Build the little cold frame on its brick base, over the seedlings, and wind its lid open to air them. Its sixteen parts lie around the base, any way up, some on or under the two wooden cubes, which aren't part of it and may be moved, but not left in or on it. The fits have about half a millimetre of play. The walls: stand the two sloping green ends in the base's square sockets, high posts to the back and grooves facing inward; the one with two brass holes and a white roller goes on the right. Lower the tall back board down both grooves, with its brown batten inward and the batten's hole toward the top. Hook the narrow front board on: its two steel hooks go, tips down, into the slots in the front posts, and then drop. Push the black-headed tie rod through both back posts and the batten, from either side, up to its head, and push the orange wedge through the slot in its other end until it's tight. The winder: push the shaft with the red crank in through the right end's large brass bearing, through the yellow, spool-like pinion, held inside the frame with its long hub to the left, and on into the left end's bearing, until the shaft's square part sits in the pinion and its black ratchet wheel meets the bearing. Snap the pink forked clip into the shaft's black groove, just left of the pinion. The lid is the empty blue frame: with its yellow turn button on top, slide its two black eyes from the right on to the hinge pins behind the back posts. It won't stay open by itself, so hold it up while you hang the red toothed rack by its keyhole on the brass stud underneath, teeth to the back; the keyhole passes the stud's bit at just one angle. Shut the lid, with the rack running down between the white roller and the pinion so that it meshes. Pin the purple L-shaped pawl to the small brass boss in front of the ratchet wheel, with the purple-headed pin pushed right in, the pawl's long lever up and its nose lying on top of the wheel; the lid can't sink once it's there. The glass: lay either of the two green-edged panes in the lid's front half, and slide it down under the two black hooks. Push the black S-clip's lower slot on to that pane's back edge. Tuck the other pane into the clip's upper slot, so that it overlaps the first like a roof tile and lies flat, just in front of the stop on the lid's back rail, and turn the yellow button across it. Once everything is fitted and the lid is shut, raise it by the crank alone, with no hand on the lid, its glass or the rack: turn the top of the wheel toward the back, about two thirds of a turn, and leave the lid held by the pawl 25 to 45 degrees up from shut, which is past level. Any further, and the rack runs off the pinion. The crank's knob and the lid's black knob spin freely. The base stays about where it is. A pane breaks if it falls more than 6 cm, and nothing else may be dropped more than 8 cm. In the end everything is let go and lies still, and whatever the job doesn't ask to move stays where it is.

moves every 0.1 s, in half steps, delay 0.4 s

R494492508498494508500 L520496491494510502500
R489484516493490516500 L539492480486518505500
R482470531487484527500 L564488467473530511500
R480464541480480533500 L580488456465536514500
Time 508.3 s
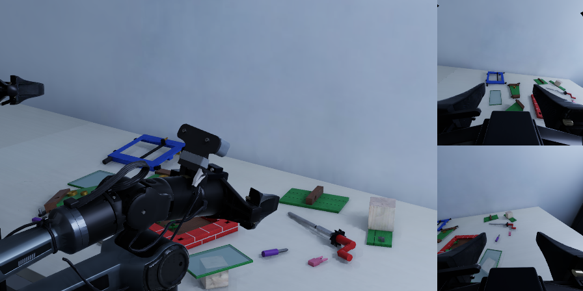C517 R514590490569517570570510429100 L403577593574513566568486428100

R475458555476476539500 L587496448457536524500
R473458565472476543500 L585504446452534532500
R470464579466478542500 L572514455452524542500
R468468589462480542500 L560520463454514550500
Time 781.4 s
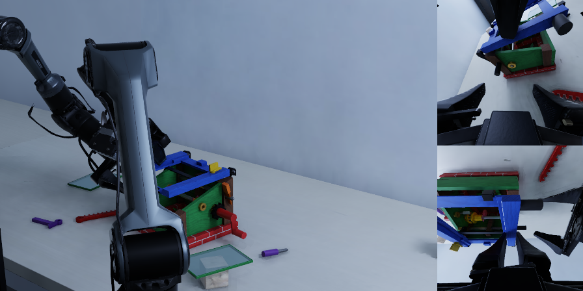C517 R468610579540585535434500575020 L463625598576552461436549441099

R510512496511504486490
R508508494506502492490
R508504494
R508504494
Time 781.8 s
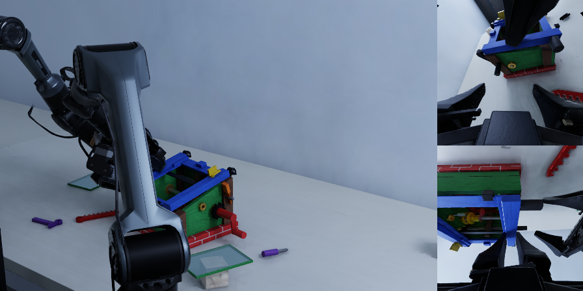C517 R468614579550574544434500575020 L463625598576552461436549441099

R508504494
R508504494
R508502494
R508502494
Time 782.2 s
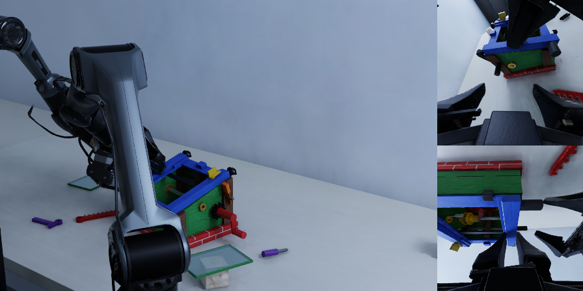C517 R468615579552571547434500575020 L463625598576552461436549441099

R506502494
R506500496
R506500496
R506500496
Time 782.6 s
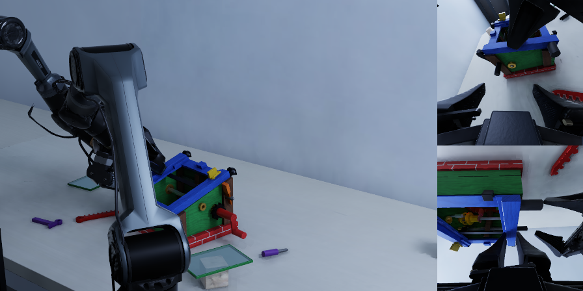C517 R468615579553570548434499575020 L463625598576552461436549441099

R506500496
R504500496
R504500498
hold
R500500500
R498496500500500500514
R496494498500500500514
R488484491500500500512
R483478483
R489472471500508506500 L502488498502500498500
R498468460500516510500 L504476496504498496500
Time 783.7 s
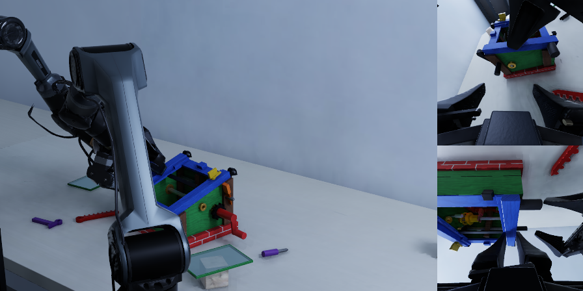C517 R468615579553570548433499574026 L463625598576552461436549441099

R527474447503532524500 L509444488504492490500
R553484438506544536500 L513414483507486484500
R579494432511562553500 L517380473503472476460
R593500432517574565500 L520360463499462472460
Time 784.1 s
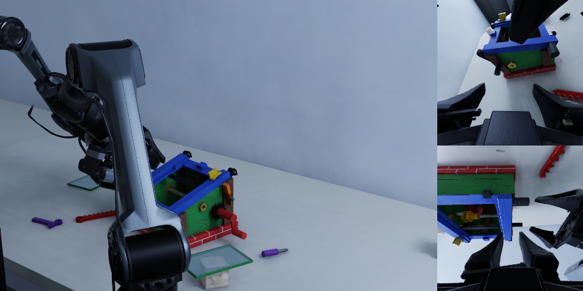C517 R464610577550570550433496574033 L463624598576552461436550442099

R589500434523580571500 L508362456485446471466
R579498434525582571500 L496370456473436471486
R569496435527582569500 L468412460459426478495
R561494435529584569500 L446450465447420485500
